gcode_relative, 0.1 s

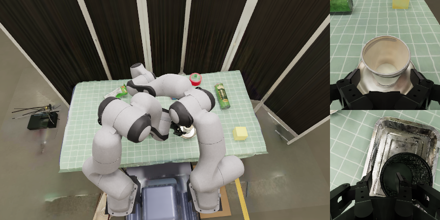R 512 89 102, -31 -16 -94, -45 89 0, 40. L 369 -153 62, 4 -76 -65, -100 -4 -1, 85. Camera -175 -13 1234, 50 -1 -86, -3 -100 -1

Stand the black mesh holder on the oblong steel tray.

T1 G91 G1 X0.7 Y0.1 Z9.1 A0.0 B0.0 C0.0 S39.6
T2 G91 G1 X-0.1 Y8.5 Z11.6 A-0.1 B0.0 C0.1 S85.0
